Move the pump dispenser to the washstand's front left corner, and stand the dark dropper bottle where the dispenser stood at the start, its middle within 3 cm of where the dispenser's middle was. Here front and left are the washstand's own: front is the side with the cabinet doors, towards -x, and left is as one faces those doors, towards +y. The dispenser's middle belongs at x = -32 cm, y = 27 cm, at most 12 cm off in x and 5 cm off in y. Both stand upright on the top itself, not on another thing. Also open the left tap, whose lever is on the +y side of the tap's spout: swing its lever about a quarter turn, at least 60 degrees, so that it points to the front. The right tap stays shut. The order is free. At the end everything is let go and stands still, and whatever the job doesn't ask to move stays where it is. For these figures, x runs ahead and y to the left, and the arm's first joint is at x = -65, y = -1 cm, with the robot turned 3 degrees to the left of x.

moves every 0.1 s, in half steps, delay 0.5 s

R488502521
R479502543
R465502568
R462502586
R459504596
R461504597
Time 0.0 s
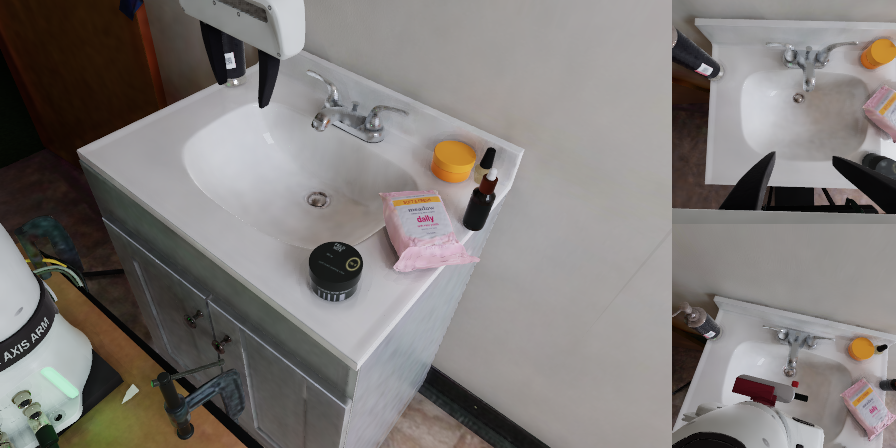C546 R471590403499600501577501437085e409475316

R463506597
R466506596
R466506596
R468506597
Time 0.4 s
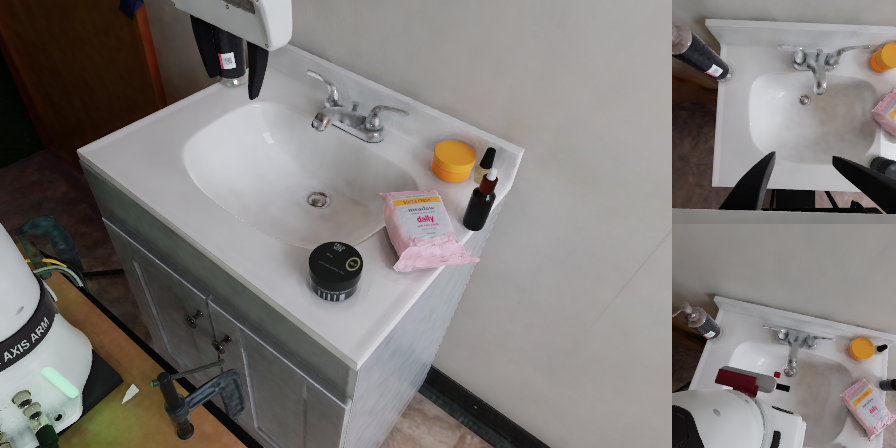C546 R467591409500600501578501438085e410475318

R468506597
R468506597
R468506597
R468506595496502498500
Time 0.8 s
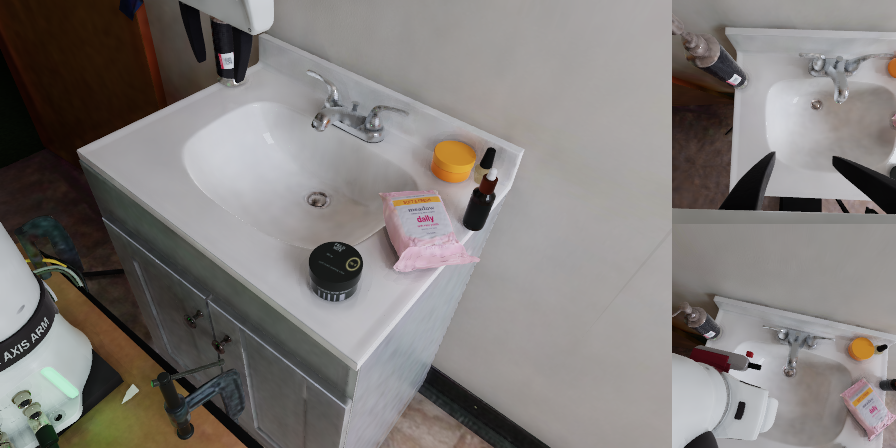C546 R459591423499600501578502438085e415475325

R467506595
R465506594
R463504593
R465504587
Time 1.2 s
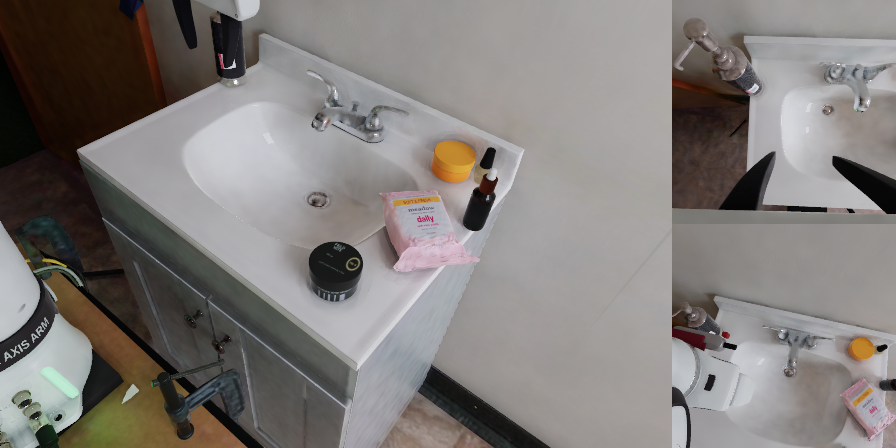C546 R453592435499600501578502437085e420476333

R477502566
R481502557
R487500549
R487498544
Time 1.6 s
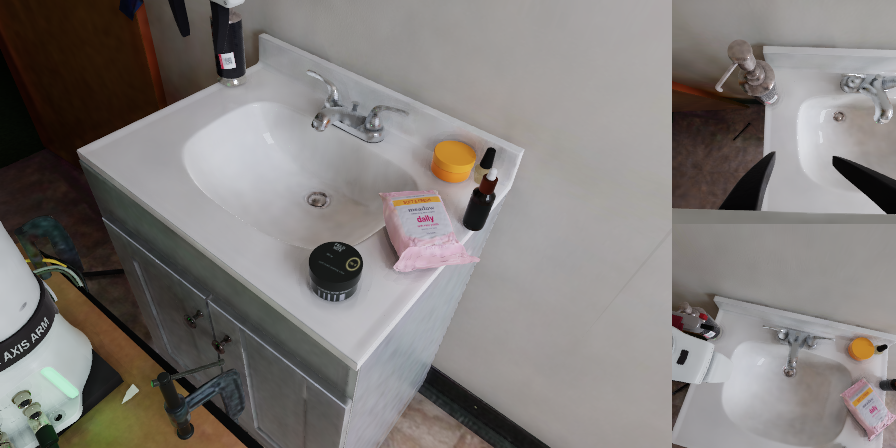C546 R447593448500600502578502438085e425478341

R487498540
R491498531
R493500525
R495498522
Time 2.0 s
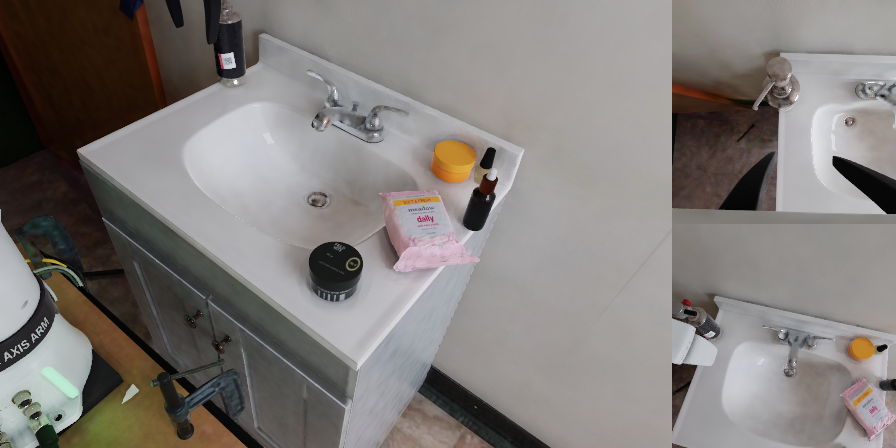C546 R442594458499600502578502438085e429481348

R496498520
R495498522
R493498521
R494498517
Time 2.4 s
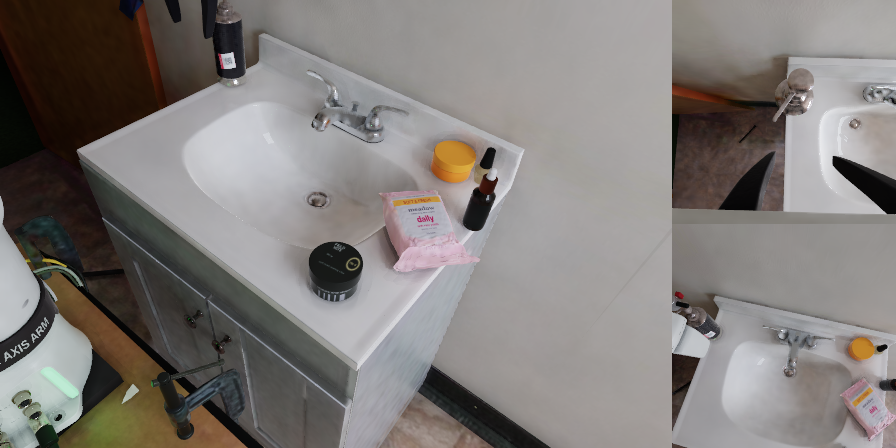C546 R440594463499600502578502438085e430483352

R499498513
R501498507
R503496503
R504496502
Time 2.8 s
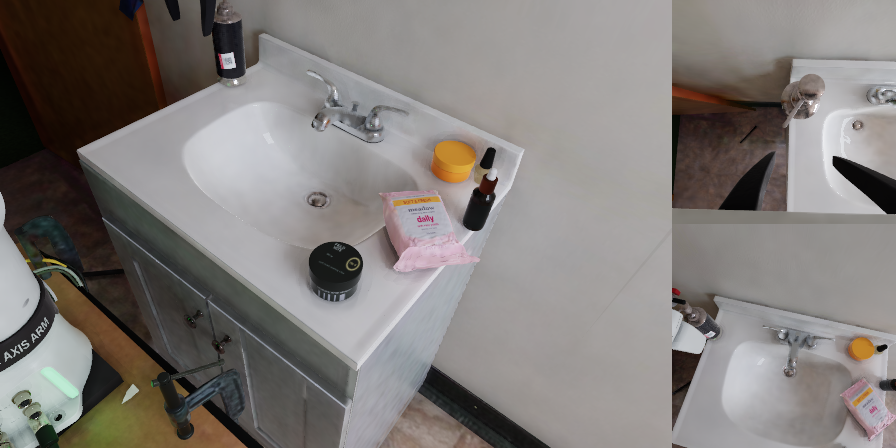C546 R439594466499600502578502437085e431484354

R504496502
R501496503
hold
hold
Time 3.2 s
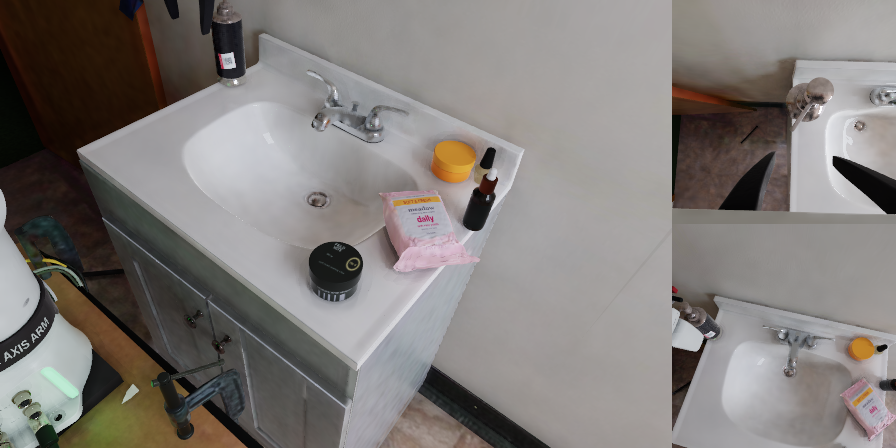C546 R438594467498600502578502437085e432485355

hold
hold
hold
hold
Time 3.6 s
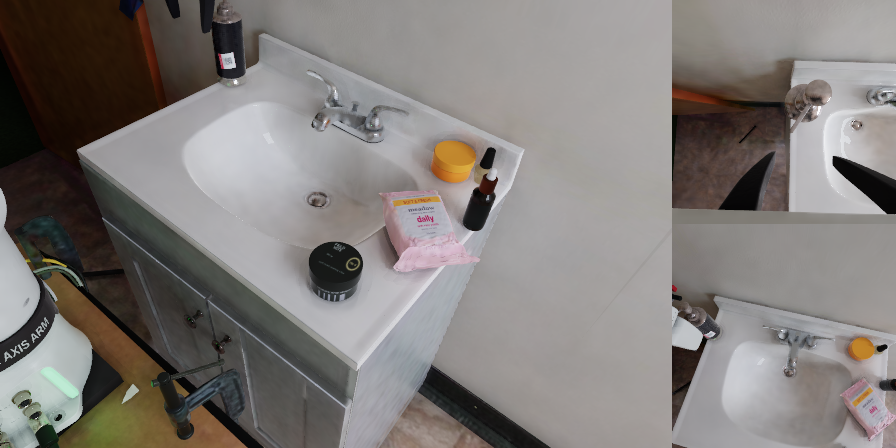C546 R439594468499600500578500437085e432486356

hold
R515508515
R529516533
R542524549
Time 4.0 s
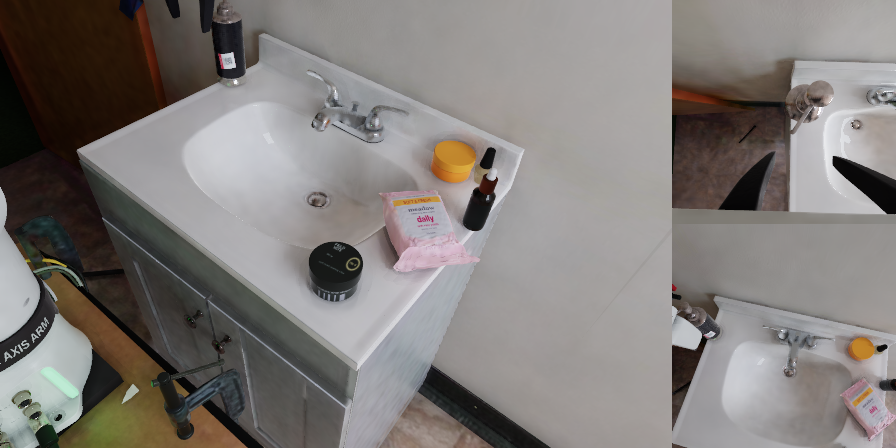C546 R438594468499600500577500437085e432486357

R549530557
R540528548
R534526546
R528520541
R523514537
R521512531
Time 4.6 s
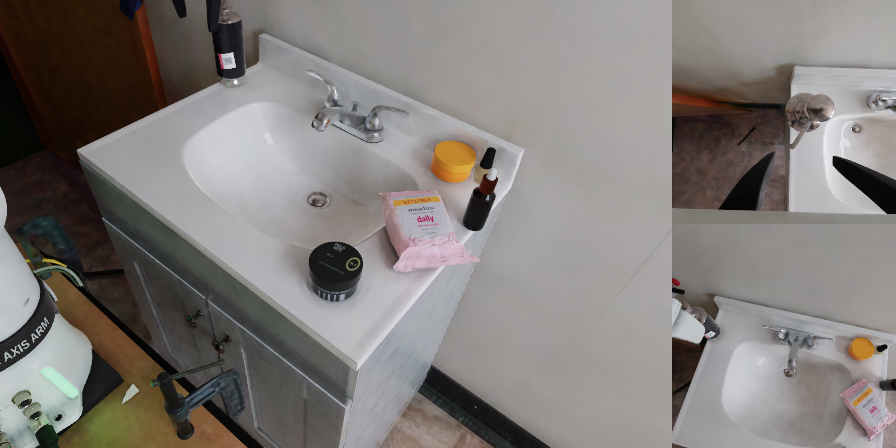C546 R441594470500600500578500437085e433487359

R519510526
R513508519
R512506516
R512506516
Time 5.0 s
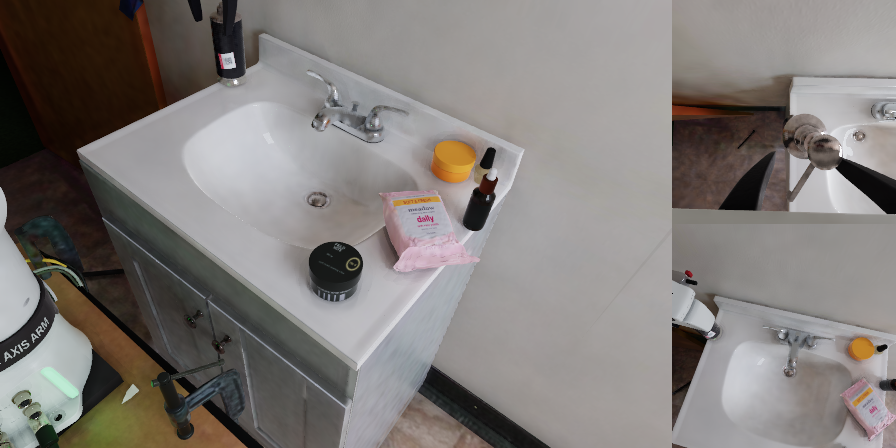C546 R447599477500600500577500436085e438493365

R514506517
R514508517
R511506514501494498490
R509504510501494498490
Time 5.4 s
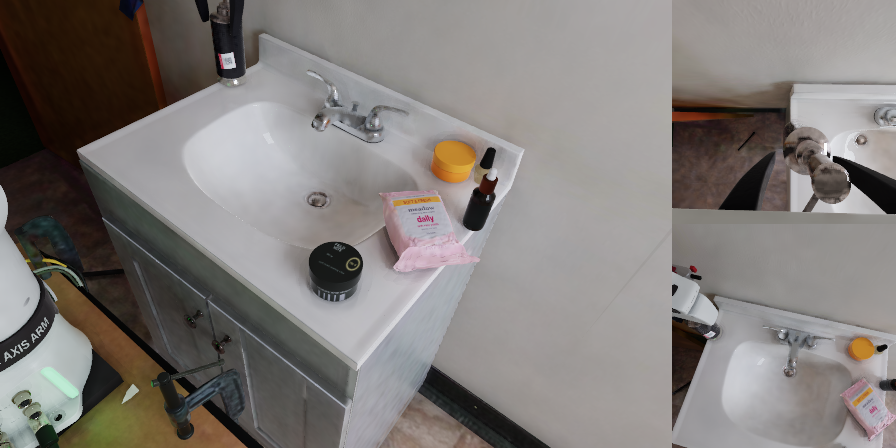C546 R449600480499600500576500436085e439496368

R506502507500494500495
R505500504
R505500502
R504502502
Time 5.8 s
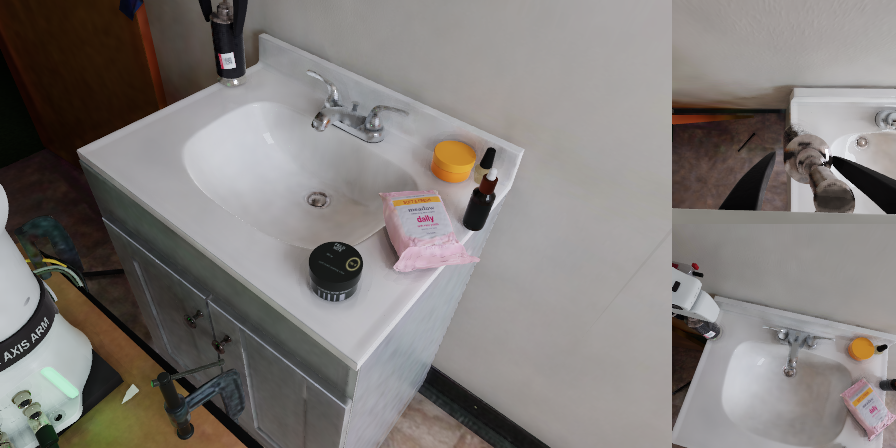C546 R450601482500600500576500435083e440497369

R502502501500496500460
R500502500500498500460
R499500502500500500460
R500500500502500501460
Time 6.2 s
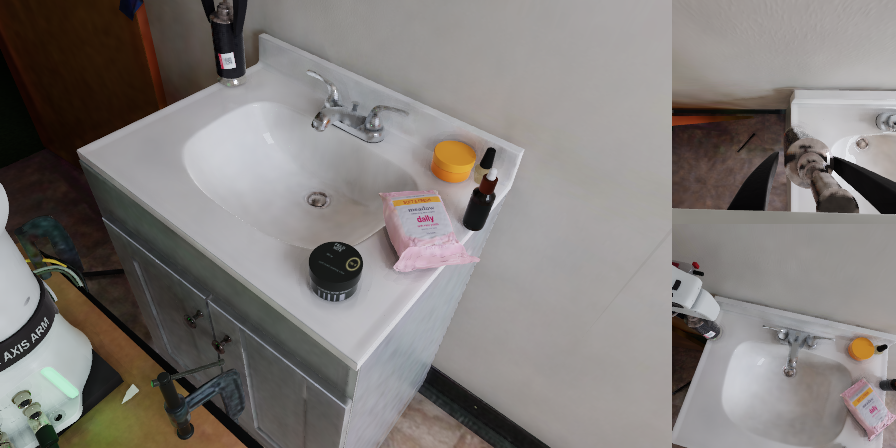C546 R451601483500600500577500436076e440498370

R500500500502500501460
hold
hold
hold
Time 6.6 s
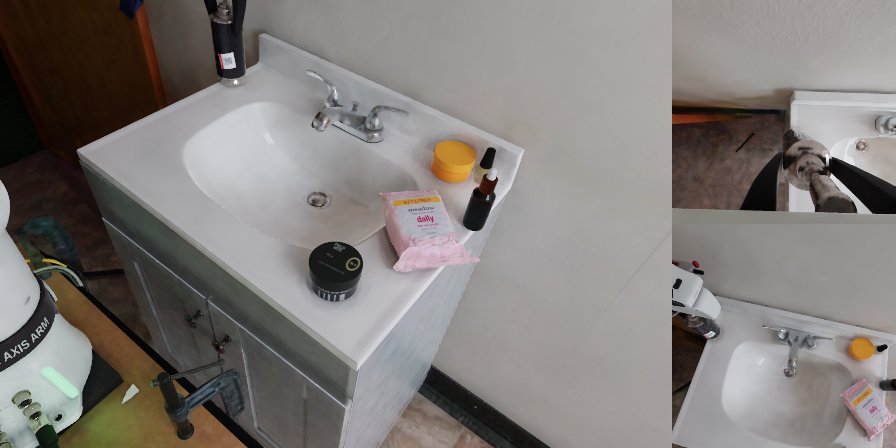C546 R451601483500600500578499437062e440498370

hold
R494476493
R491452485
R477442463
R465434441
R454442416
R446452401
R444464394
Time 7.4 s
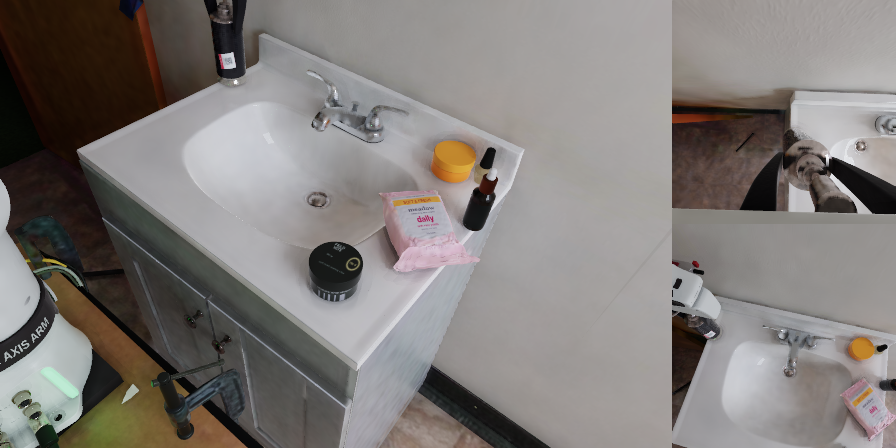C546 R451601483500600499578499437063e440498370

R447472393
R450476392
R451478393
R451476395
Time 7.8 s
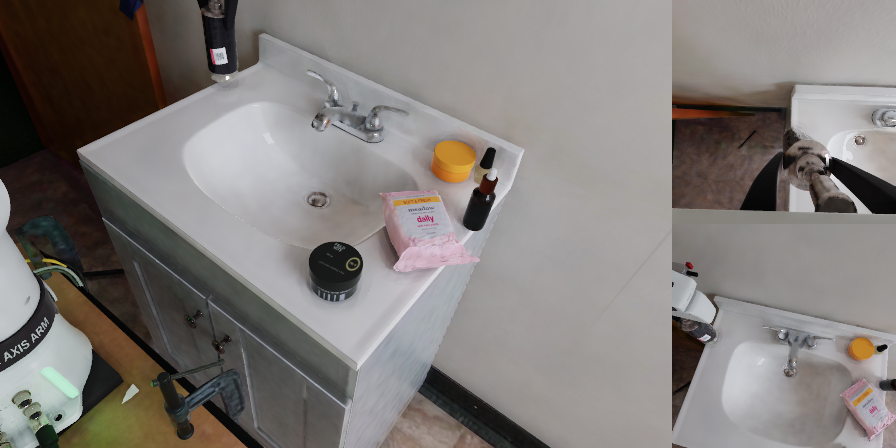C546 R447597479499600499578500437063e437494366

R452476396
R452476396504502495490
R454476396504500495490
R456476397504500495490
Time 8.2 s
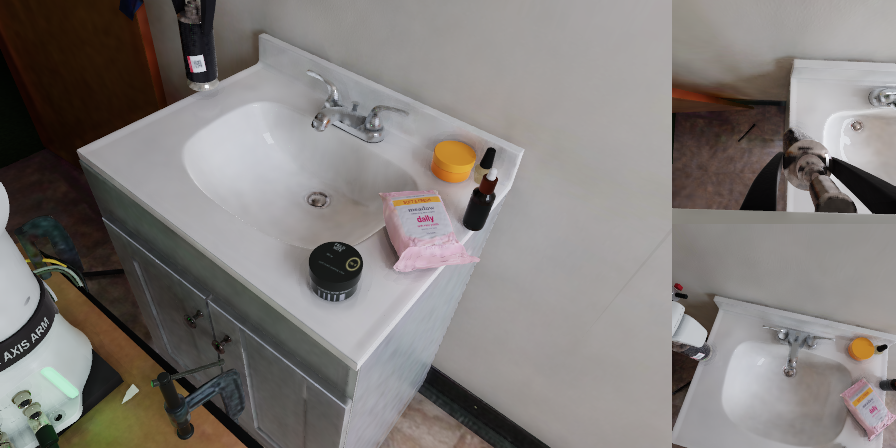C546 R439596466498600498578500438063e432486357

R455478399505500494490
R454478401505500494490
R454478401508500492490
R455478403508500492490
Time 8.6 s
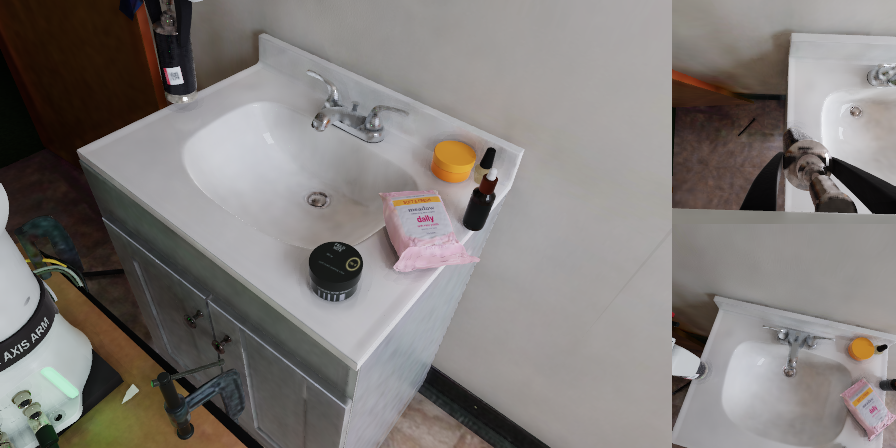C546 R431596454497600498578500437063e426481347

R459480410508500492490
R472480426506502492490
R480492443506502492490
R487504455507502494490
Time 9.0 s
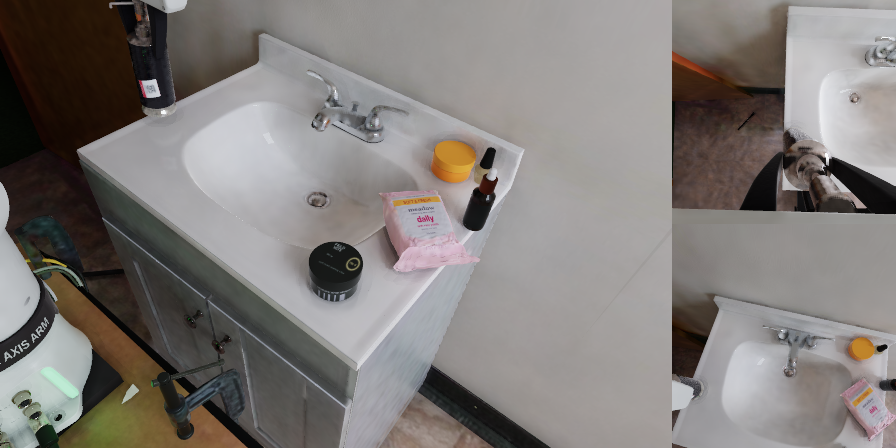C546 R424595441497600497578501437063e419477337

R489512465507502494490
R493512473505500494490
R496510480505500494490
R497506488504500495490
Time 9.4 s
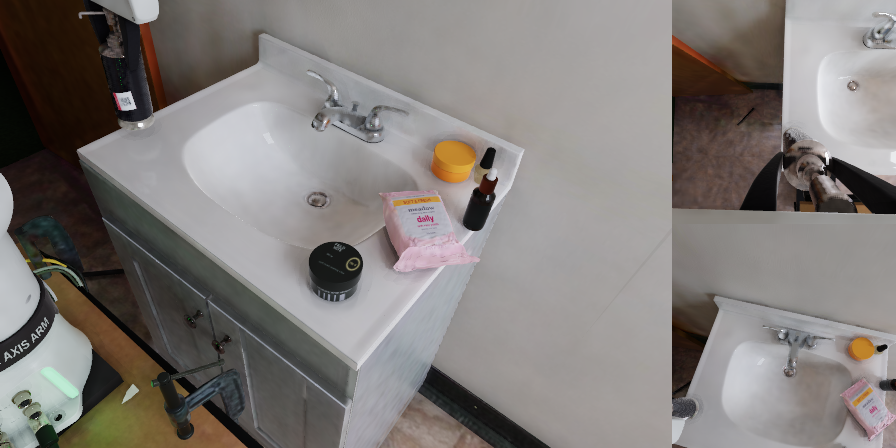C546 R418595430497600497578500438063e412475327

R499500493506502496490
R499500497506502496490
R498500499504502495490
R498502499504500495490
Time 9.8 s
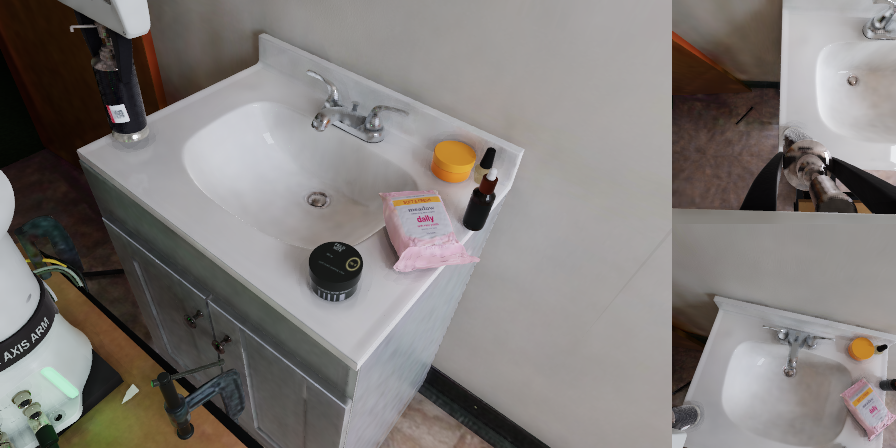C546 R416598425498600498578500437063e410475324

R498502499504500495490
R497502501504500495490
R499502502
R499500502
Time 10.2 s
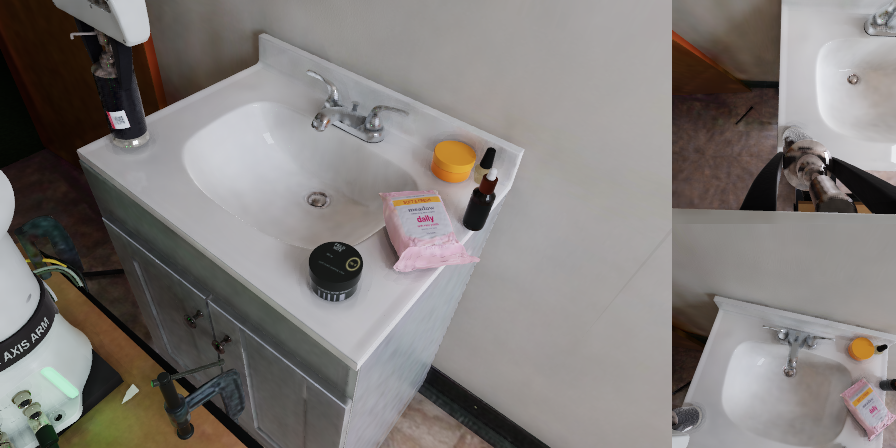C546 R416600424498600498578500437063e410475324

R499500502
hold
hold
hold
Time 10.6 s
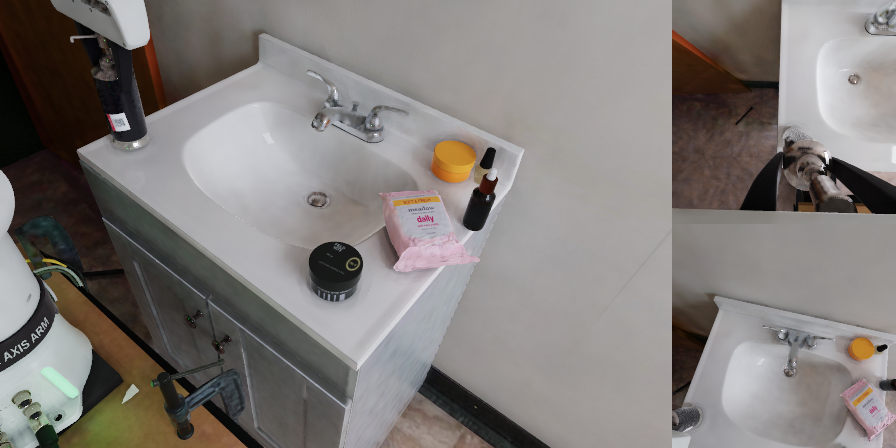C546 R416601424498600498578500438063e410475324

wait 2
R503500497
R506500496
R506500496
R506500496
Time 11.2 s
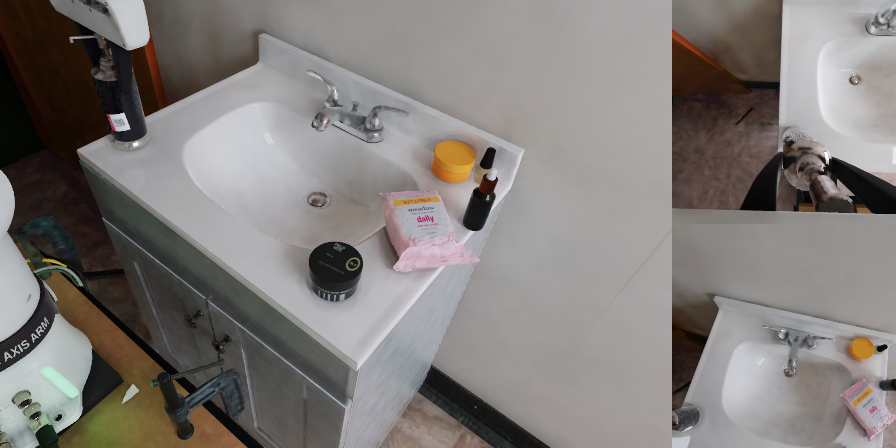C546 R415601424498600499578501438063e410475324

R506500496
R508500497
R506500496
R505498498
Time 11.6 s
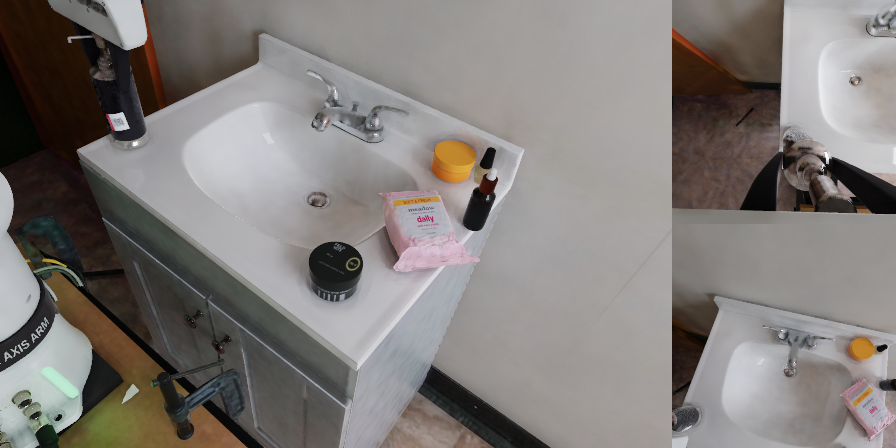C546 R415601425499600500578501438062e409475324

R502498496
hold
hold
hold
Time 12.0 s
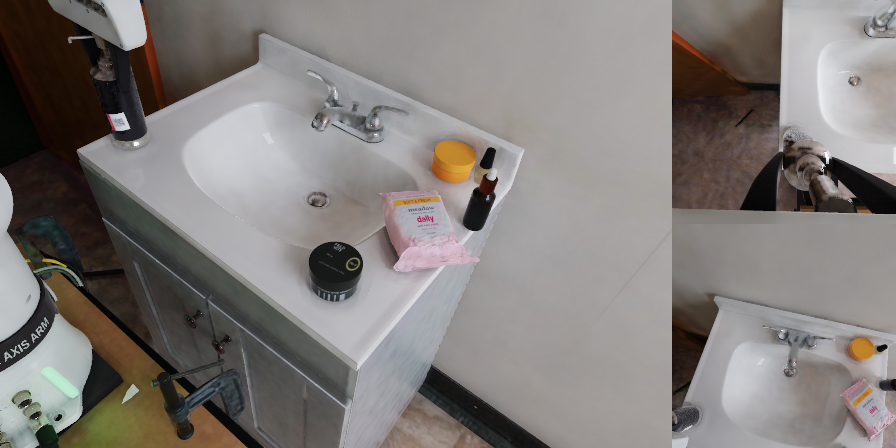C546 R415601425500600500578500437062e409475324

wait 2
R500500500499500502524
R499500502499500502524
R499472502499500502519
R499444502
R498402499
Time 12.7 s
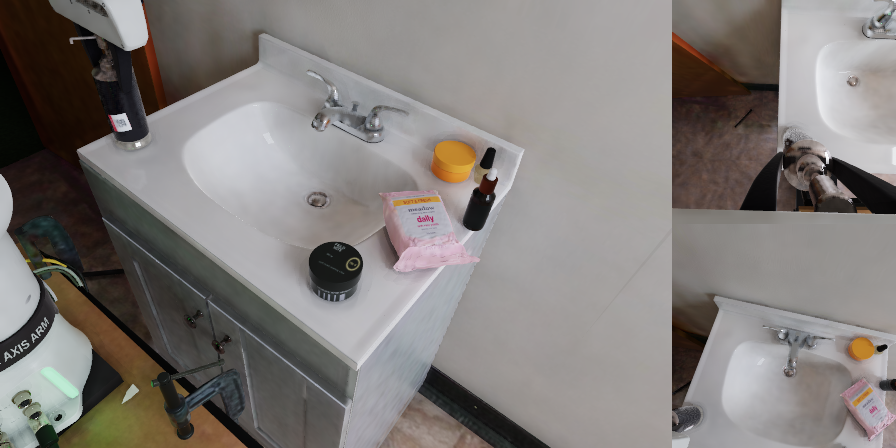C546 R416601424500600500578500437062e409475324

R493368501
R499364497
R502374495499498506500
R524410485499500508500
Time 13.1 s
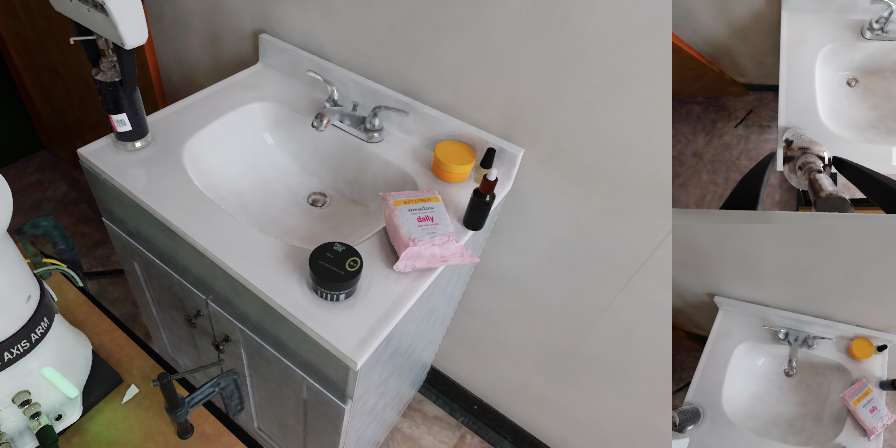C546 R416600424501600501578500437084e408475322

R541442481498502510500
R561476477497504512500
R573496478497504512500
R576508477498502510500
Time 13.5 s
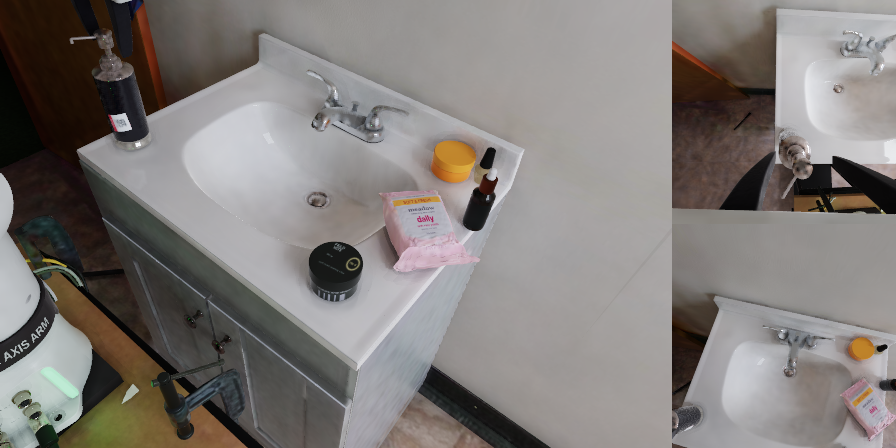C546 R419583424504600501577497436084e404476313

R579516474496502509500
R580518472497502507500
R580518472498502505500
R584520474498502504500
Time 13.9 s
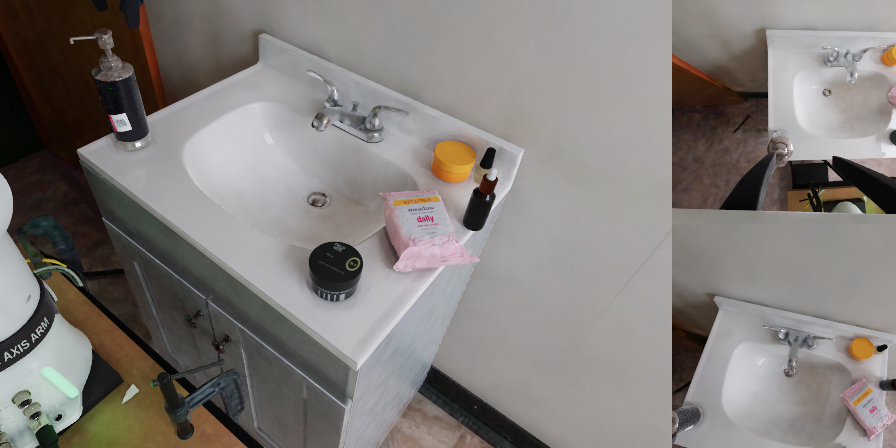C546 R425573422504600501575498434084e402477307

R586522475498502504500
R584524478501502503500
R587526482501502503500
R591530483501502503500
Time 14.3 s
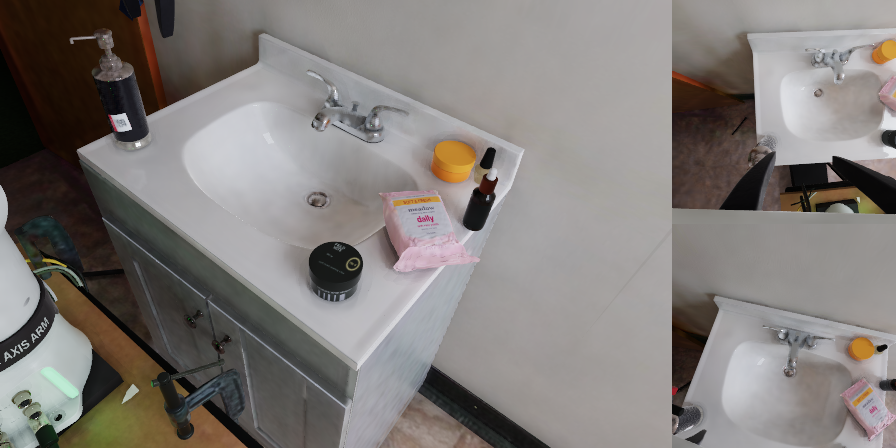C546 R440574417502600501572499430084e403476307

R589532487
R588534489500502504500
R590536490
R592536491500502504500
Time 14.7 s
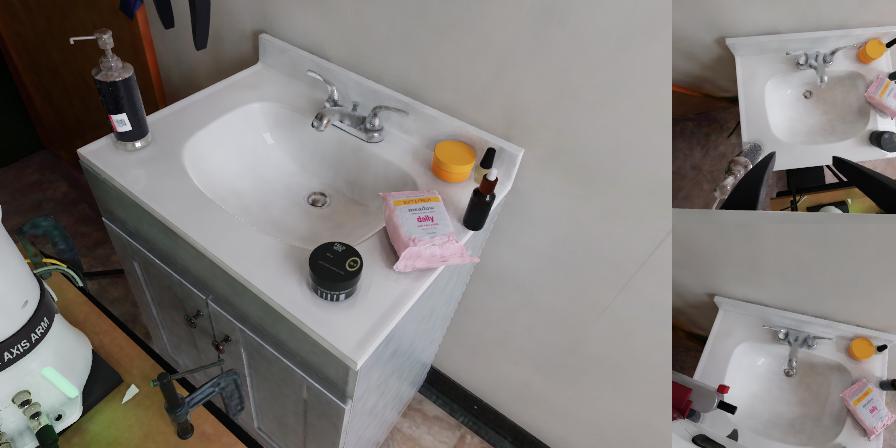C546 R453575412501600500569499427084e403476308

R595534492501502503500
R596532495501502503500
R596532495500502504500
R598532496500502504500
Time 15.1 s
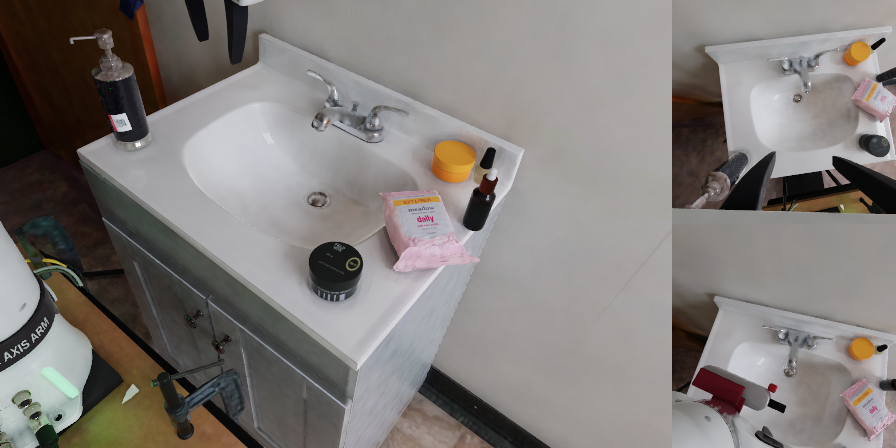C546 R464576408502600500566499425084e405476309

R601534495498502504500
R603534495498502504500
R603536495498502504500
R603536495500502504500
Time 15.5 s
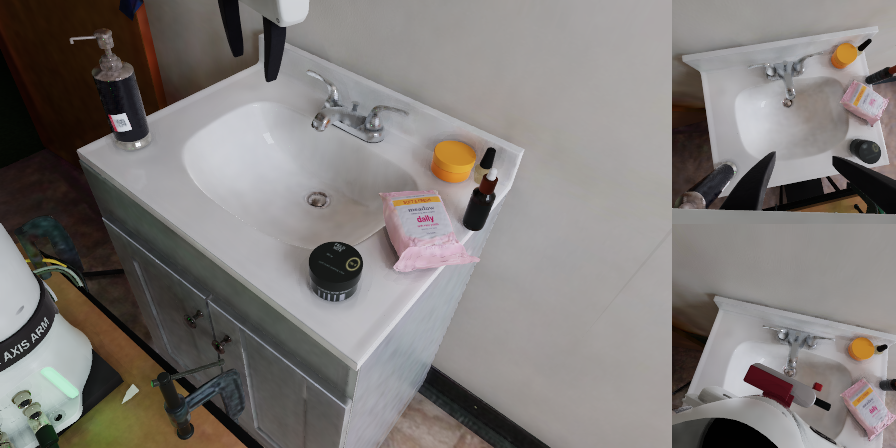C546 R478580403502600500563499422084e409475313

R605536494501502503500
R606538493499502502500
R607538491499502502500
R606540493498502504500
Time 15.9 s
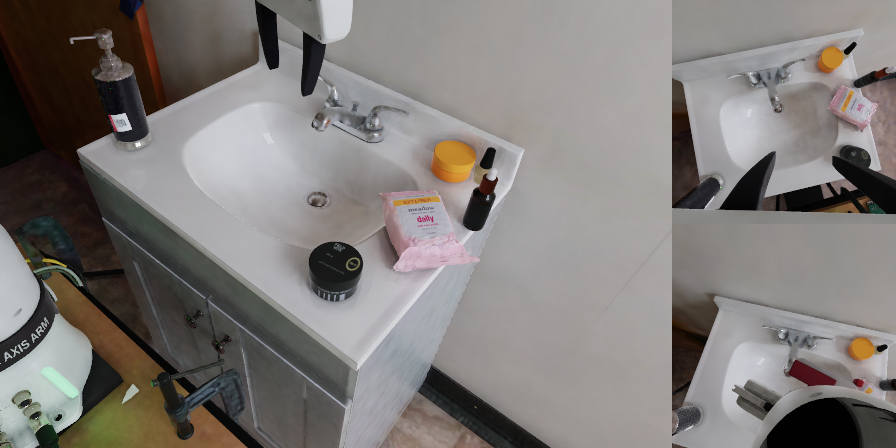C546 R491582399501600500560499420084e414475317

R607540491498502504500
R609540492498502504500
R610542490499502502500
R610542490499502502500
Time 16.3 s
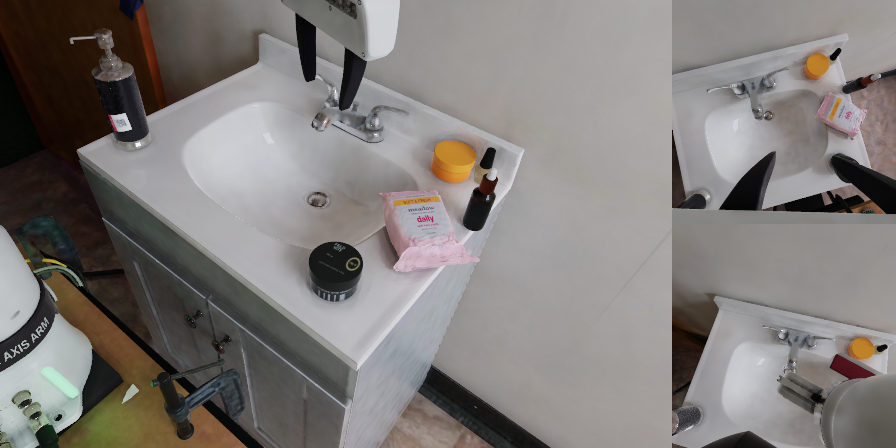C546 R502584396501600500557500418084e419475321

R610544490499504502500
R610544490
R610546490499502502500
R610546490501502503500
